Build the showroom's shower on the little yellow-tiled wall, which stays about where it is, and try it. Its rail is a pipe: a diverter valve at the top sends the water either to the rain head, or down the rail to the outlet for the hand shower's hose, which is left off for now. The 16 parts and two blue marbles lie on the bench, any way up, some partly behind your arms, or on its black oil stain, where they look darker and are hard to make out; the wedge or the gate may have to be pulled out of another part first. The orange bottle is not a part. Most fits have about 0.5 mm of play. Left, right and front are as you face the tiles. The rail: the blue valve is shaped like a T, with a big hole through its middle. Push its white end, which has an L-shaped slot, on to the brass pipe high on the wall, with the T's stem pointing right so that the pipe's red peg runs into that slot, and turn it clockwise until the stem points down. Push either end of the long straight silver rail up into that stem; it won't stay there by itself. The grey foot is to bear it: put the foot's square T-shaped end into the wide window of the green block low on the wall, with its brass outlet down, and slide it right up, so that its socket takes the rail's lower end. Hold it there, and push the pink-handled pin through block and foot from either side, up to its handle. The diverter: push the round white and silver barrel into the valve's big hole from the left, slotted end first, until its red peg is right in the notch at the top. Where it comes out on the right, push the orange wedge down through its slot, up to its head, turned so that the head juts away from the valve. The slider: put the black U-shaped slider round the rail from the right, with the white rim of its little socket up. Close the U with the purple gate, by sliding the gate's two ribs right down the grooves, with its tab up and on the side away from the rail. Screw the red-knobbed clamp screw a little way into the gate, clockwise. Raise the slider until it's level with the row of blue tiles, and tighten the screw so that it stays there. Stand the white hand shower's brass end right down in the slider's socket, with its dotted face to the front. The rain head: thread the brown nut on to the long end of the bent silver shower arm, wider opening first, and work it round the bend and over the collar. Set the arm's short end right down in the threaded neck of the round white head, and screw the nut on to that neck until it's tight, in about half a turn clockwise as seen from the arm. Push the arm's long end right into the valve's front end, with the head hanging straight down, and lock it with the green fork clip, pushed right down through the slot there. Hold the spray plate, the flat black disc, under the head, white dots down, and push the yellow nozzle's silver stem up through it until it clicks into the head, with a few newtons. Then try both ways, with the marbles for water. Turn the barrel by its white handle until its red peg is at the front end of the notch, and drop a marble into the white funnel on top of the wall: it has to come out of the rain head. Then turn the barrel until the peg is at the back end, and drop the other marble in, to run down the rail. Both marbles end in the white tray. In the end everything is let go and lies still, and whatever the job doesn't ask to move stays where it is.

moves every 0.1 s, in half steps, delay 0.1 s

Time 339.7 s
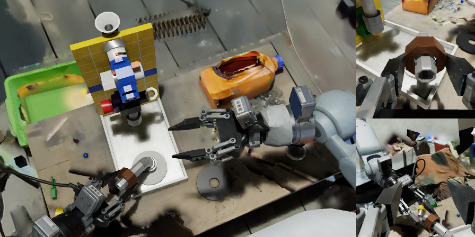C568 R496679312401505485486519597056e623684250 L474722308559543568576499435045e381620224

L509508514
L509508514e503514510
L511506515e501514507
L507504514
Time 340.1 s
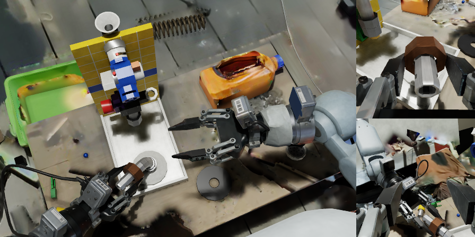C568 R496679312401505485486519597056e623684250 L476723311559543568576499435045e382622227

L504504510
L504506510
L508506512
L509504510
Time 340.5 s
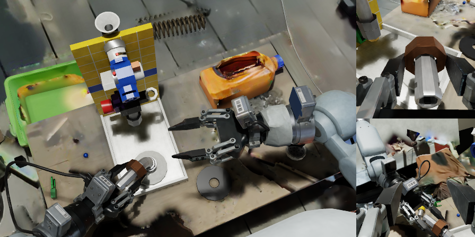C568 R496679312401505485486519597056e623684250 L478723312559543568576499435045e382623229

L502504505
L499504502
L499504502
hold
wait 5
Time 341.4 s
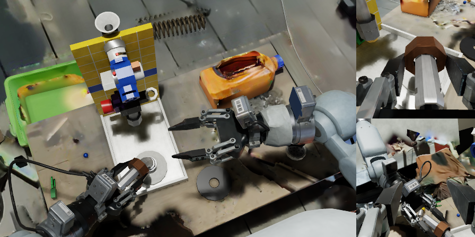C568 R496679312401505485486519597056e623684250 L478724313559543568576499435045e383624231

hold
L503500503499500504490
L505500504499500508490
L509502506492500514490
L510504506485500516490
L512502509481502516490
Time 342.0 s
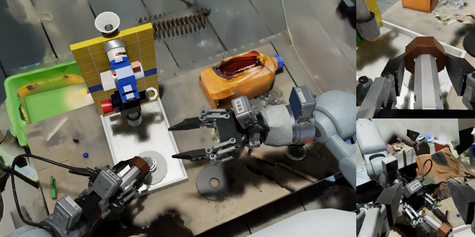C568 R496679312401505485486519597056e623684250 L479724315555550566576502435045e383622233

L510502508480502518490
L509504506479502520490
L507504503480500518490
L506504502482500519490e512482529
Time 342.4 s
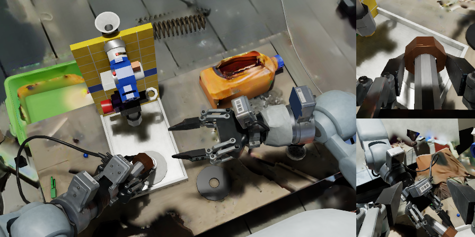C568 R496679312401505485486519597056e623684250 L481725317548566558576501435045e386615240

L502506501479502520490e515482532
L502508501477502519490
L502508501479502520490
L498510499483500515490
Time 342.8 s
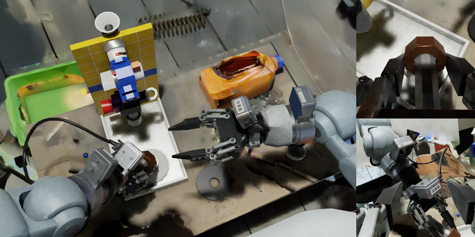C568 R496679312401505485486519597056e623684250 L482725317539579547576502435045e389611247

L496510499487500512490
L493510495493500508490
L493510495
L492512493
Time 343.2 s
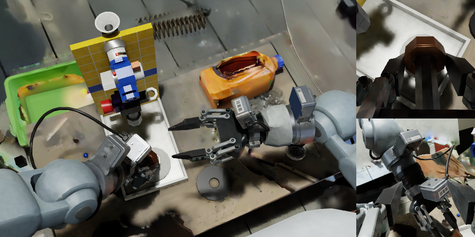C568 R496679312401505485486519597056e623684250 L483725318534584542575502434045e392609253

L492512493
L492512493
L492512493
L492510493
L492510493
L492512493
L492512493
L492510493
L492510493
L492512493
L492512493497500503517
L492510493497500503517
L494510493497500501515
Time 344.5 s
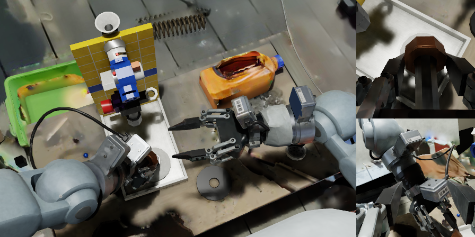C568 R496679312401505485486519597056e623684250 L482726318534585541575502434050e392609253

L498502499500500500505
hold
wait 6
L491482490
L484464481
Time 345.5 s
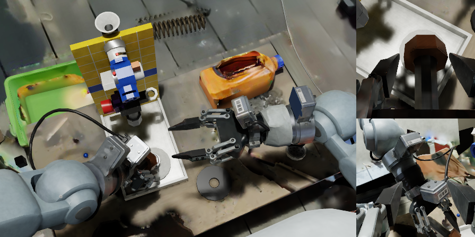C568 R496679312401505485486519597056e623684250 L481726317533585541575502434060e392608252

L484454476503500497500
L487454473507502494500
L490470477507500494500
L497484481509498495500
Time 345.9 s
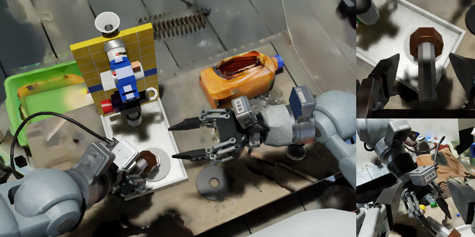C568 R496679312401505485486519597056e623684250 L477719313535583544576503435060e387605242

L498492484509498495500e484516464
L498494482506500496500
L502500484506498496500
L506502485508498497500
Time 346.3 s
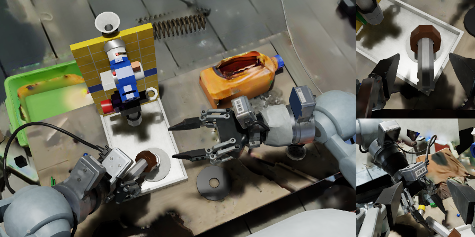C568 R496679312401505485486519597056e623684250 L476717311536579549577505436060e385606235

L505504487
L504502491
hold
hold
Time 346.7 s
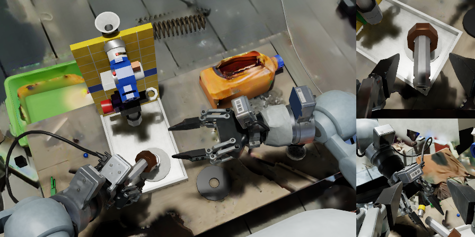C568 R496679312401505485486519597056e623684250 L476717310537577552577506437060e384608233

L503498499
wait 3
L505502504501502496500
L504504510503504493500
L499508514504504491500
L496506511502502494500
L495508507501502496500
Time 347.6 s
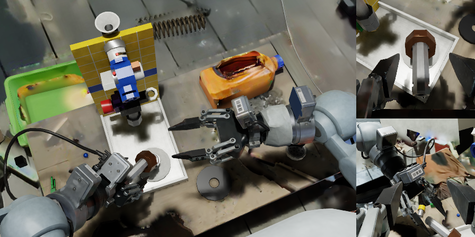C568 R496679312401505485486519597056e623684250 L478717311543574552575503434060e383609233

L501506507501504496500
L496508505
L497504503
hold
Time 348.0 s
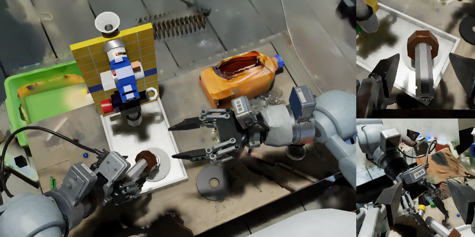C568 R496679312401505485486519597056e623684250 L478718312545573552574502433060e383610233

hold
L508514507
L513524516
L510518513
L506514513
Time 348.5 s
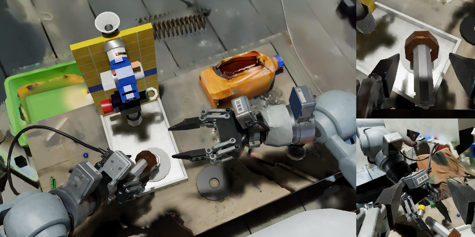C568 R496679312401505485486519597056e623684250 L479721314545573552574502433060e384611236

L508514512
L508514512
L503508508
L503506508
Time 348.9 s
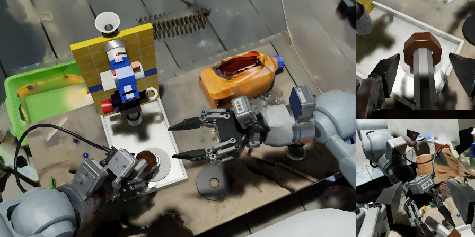C568 R496679312401505485486519597056e623684250 L481723315545573552574502433060e386613240

L505508509
L507510509
L505508509
L503506508
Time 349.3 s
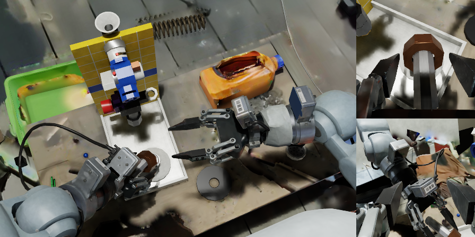C568 R496679312401505485486519597056e623684250 L482725317545573552574502433060e386614242

L500504504
hold
hold
hold
L499500502500498500460
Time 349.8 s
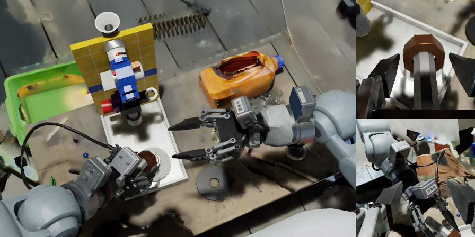C568 R496679312401505485486519597056e623684250 L482726317545573552574502433060e387615243

L501498503500498500460
L502498501500500500460
L503498499500500500460
L503498499500500500460
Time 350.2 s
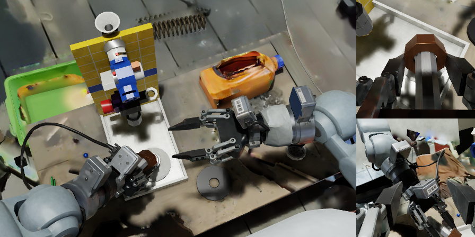C568 R496679312401505485486519597056e623684250 L482726318544573552575502434045e387615243

L503498499500502500460
L503500497
L503500499
hold
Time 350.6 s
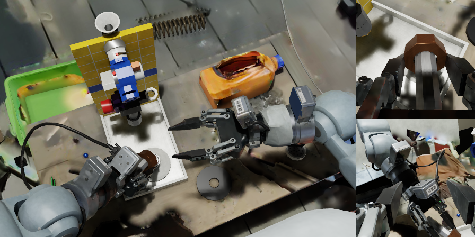C568 R496679312401505485486519597056e623684250 L482726317545573552574502433045e387615243

hold
L500498500504498495490
L500498500508496490490
L498504499499494497490
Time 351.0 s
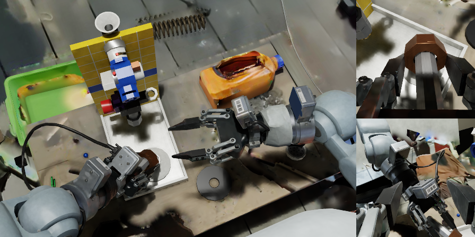C568 R496679312401505485486519597056e623684250 L483725318546570554575502433045e387615243

L500506500489496506490
L503502503486500514490
L503502503483502515490
L502504501483502515490
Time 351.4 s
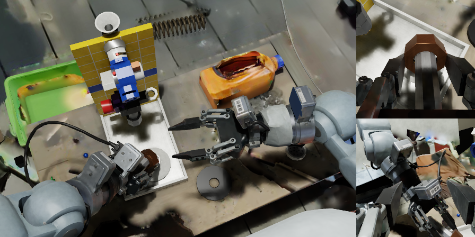C568 R496679312401505485486519597056e623684250 L483726318542576550576501435045e388614246

L501504503483500515490
L499506502483500515490
L499510502483500517490e523488539
L496512499486500514490
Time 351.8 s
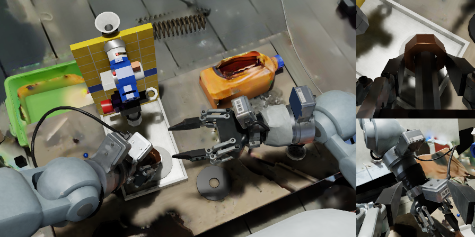C568 R496679312401505485486519597056e623684250 L484726319534585540576501435045e392610254

L498508499490500509490
L494508498493500506490
L495508496e509490510
L493508495e506492507
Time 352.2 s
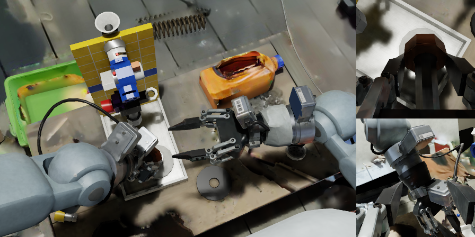C568 R496679312401505485486519597056e623684250 L484726319529589536576501435045e395609258

L493508495
L493508495
L493508495
L493508495
L493508495
L493508495
L493508495
L493508495
L493508495
L493508495
R500530506503500497500 L495506496503500497490
R500560511507500494500 L495506496507500494490
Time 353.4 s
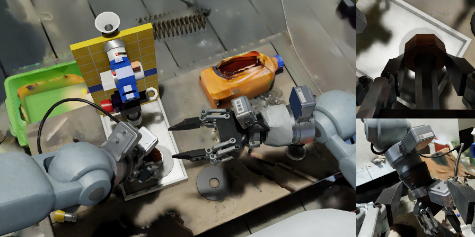C568 R496680312401505485486518597056e623684250 L484726320529589536576501435045e395608258

R501572513507502494500 L497506492507498492490
R500570515507502494500 L499504491507498492490
R499572514507502494500 L497504490507500492490
R499570513507502494500 L499504491507500492490
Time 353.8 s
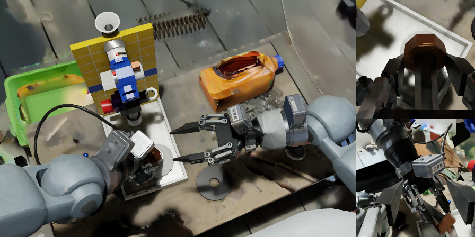C568 R496693315401511487488513598056e622685250 L484726320534584542576502435045e393610254

R499570513507500494500e471524493 L499502491507500492490
R499570514507500494500e465528490 L501502492507500492490
R497566518506504496500 L500502494507500492490
R499570514507504494500 L502500494510500491490
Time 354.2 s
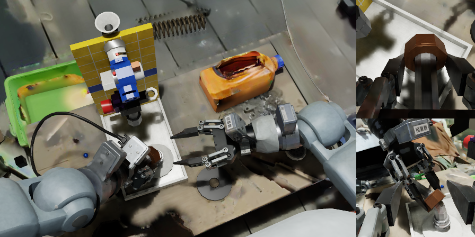C568 R496708318402516488489508599056e617689250 L484726320538579548576502435045e390613250

R497572512507502494500 L502500494510498491490
R497566514507500494500e462526493 L502502490507498492490
R496540509e462526487 L501500492
R496528511503504499500 L500500494501500496490
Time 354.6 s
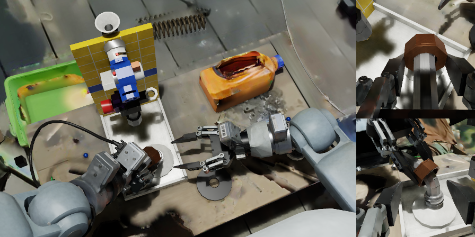C568 R496721320403521489490503599056e613692249 L484726319542573553576503435045e388615247

R497532512505504498500 L501500496
R497536507 L500502496503500497490
R496530505503500499500e472516495
R496524505e471516493 L498502495
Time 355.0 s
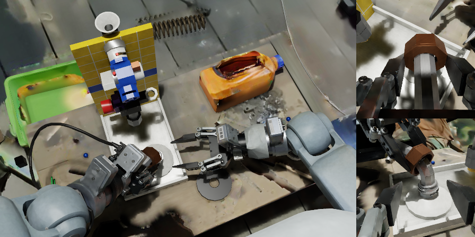C568 R495728321403523491491501600056e609694249 L484726319544571555576503435045e388616246

R496514509503502499500
R499514508
R496512505
R494514504
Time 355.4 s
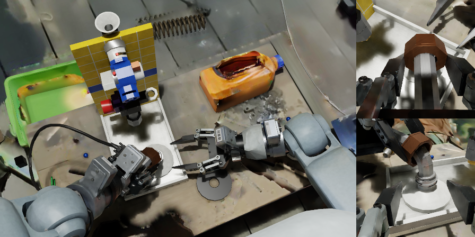C568 R495731322403524492492499600056e606696248 L484726319544571555576503435045e388616245

R495514502503500499500e479512494
R495510502e478510491
R496500505
R500500504
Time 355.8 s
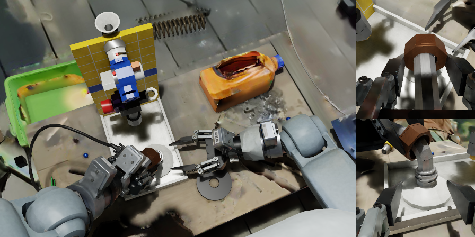C568 R494734322403525492492498600056e603697247 L484726319544571555576503435045e387616245

hold
hold
R482502502499500497500
R471506502
R472500500
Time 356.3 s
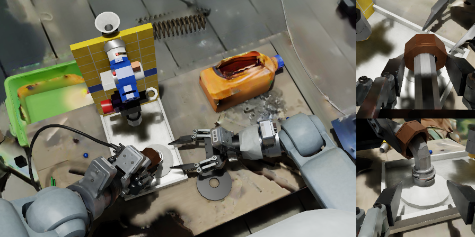C568 R493734323404526493492499600056e602698248 L484726319544571555576503436045e387616245

R477502497500498500500
R479506498e473512502
R479504498e470512499
R486500503
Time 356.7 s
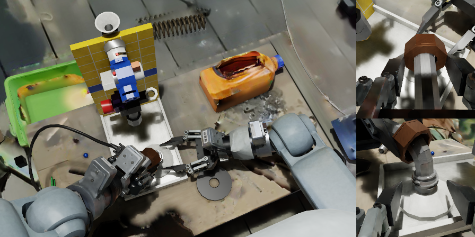C568 R488735322404526491491499600056e599699248 L484726319544571555576503436045e387616245

R490502504
R487504501
R484504498
R486502497
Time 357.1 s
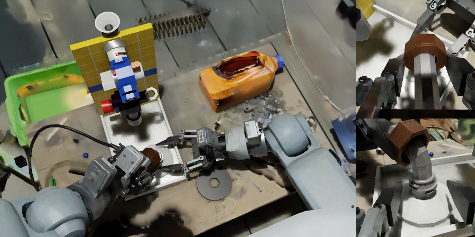C568 R486736323404526492491498600056e596700248 L484726319544571555576503435045e387616245

R488502497
R493502497
R496500499
R498500499498498499460
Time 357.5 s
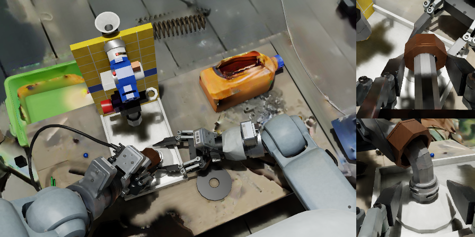C568 R485736323404526492491498600056e595701248 L484726319544571555576503435045e387616245

R498500499498498499460
R498500499500500500460
R498500499500500500465
R498500499500500500465
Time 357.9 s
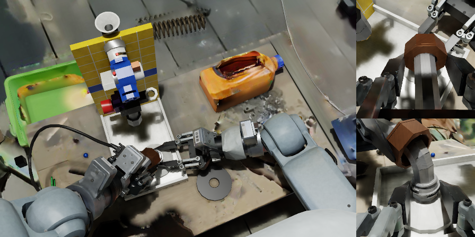C568 R485736323404526491490499600036e595701249 L484726319544571555576503435045e388616245

R498500499500500500465
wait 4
L503500503499498504490
L504500506497494507490
L506502507489496511490
L507502505484500513490
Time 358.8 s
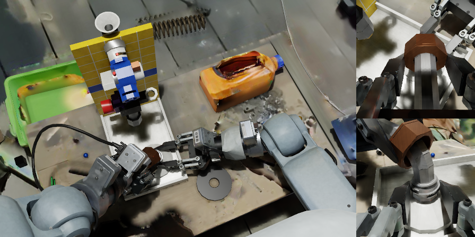C568 R484736323404526491490499600036e595701249 L484726319540574554578504438045e389616248

L506502507483502515490
L504504506483500515490
L505506504483500515490
L506508502481500514490
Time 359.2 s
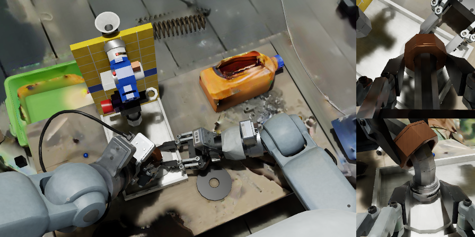C568 R484736323404526491491499600036e595701249 L485726320531584545578504438045e393612255

L504510501481500514490
L500500500500500500490
L500500500500500500490
L487502478491494501490
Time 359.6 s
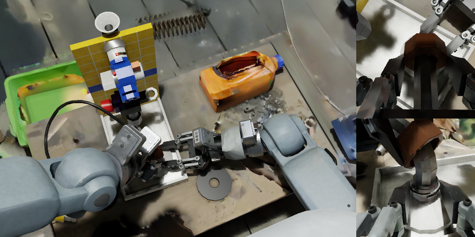C568 R484736323404526491491499600036e595701249 L484726320527588540578505437045e396610259

L498494495
L498494499e499496497
R504500506 L501494503
R504500506 L501496503
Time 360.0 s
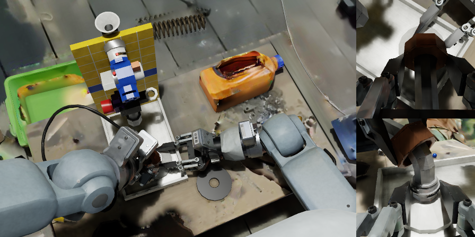C568 R484736322404526490490499599036e595701249 L483726318526589538579503438045e395609258

R502500505 L501496503
R502500505 L501496503
R502500505 L500496504507500494490
R502500505 L499496504514498486490
L497498501515498484490
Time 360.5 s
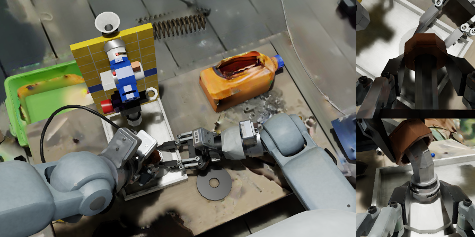C568 R484736323404526491491499600036e595701249 L483726319529587541579503438045e394610256

L499500497515498484490
L500496500517498485490
L498498499515498484490
L501496498511498487490
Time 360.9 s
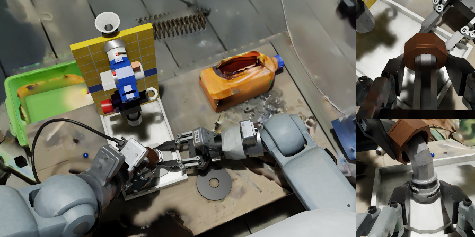C568 R484736323404526491491499600036e595701249 L483725319537578551579502439045e389614248

L498496499510498491490
L501496503506500496490
hold
L500496504
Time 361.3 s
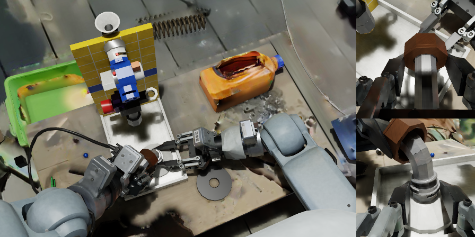C568 R484736323404526491491499600036e595701249 L483725318541573555580501440045e387616244

L500496504
L500496506
L501496507
L500496506
L500496506
L500496506
L500496506
L500496506
L500496506
L500496504
L500498504
hold
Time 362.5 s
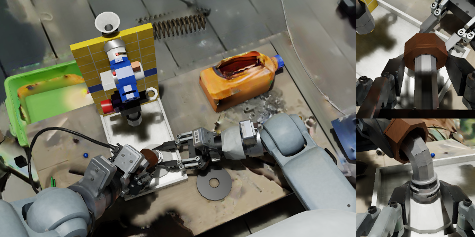C568 R484736323404526491490499600036e595701249 L483725318541573555580501440045e387616244

hold
L502500505497500501490
L503500508494502504490
L505500509493504506490
L505498509494502504490
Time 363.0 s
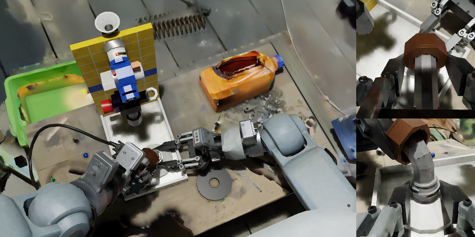C568 R484736323404526491490499600036e595701249 L483725319540576552579500439045e388615246

L505500509493500506490
L505502509491500507490
L505500509493502506490
L501500507496500505490
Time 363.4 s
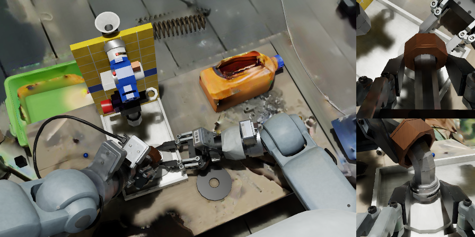C568 R484736323404526491490499600036e595701249 L484726320537580547579500439045e390614251

hold
hold
hold
hold
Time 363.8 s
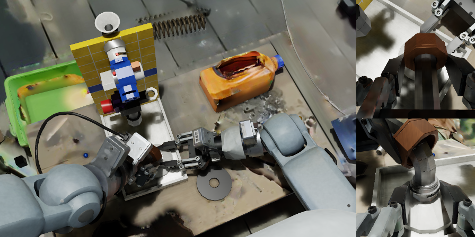C568 R484736323404526491490499600036e595701249 L485726320536581546579500439045e391613252

L499500502494500504490
L501500503490498509490
L503498508491498512490
L504500506489498511490
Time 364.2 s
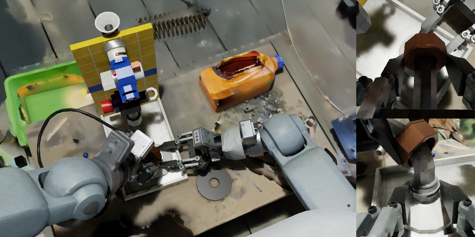C568 R484736323404526491490499600036e595701249 L484726320531585542580500440045e393612255

L501500507488498508490
L501500507490500509490
L500500506493500508490
L502498505493500506490e526470527
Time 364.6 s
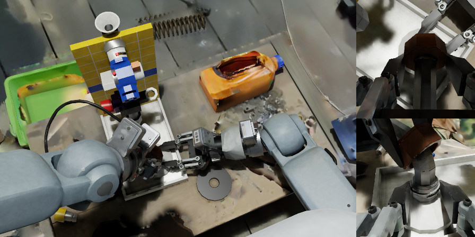C568 R484736323404526491490499600036e595701249 L485727321525590535580501441045e397609261

L499500504e519474518
L498498506
hold
hold
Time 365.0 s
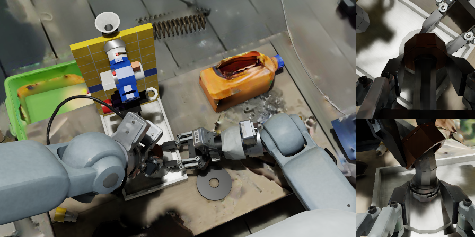C568 R484736323404526491490499600036e595701249 L485726321523591533580501441045e400606264

hold
hold
L500502500494502504490
L500504500487502506490
L501500507486502507490
